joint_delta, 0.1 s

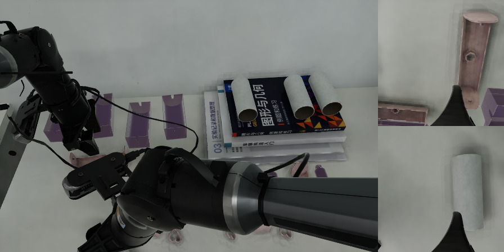R joints 66 117 -90 -2 43 29, 213 146 103, 18 36 -92, 63 -76 -17, 58. L joints -3 118 -95 -11 69 -96, 420 241 85, 2 -17 -98, 99 12 0, 50. Camera 12 29 565, 67 3 -74, -1 -100 -4

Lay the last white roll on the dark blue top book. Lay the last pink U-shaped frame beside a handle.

R509507510500490504501 L500500500500500500501
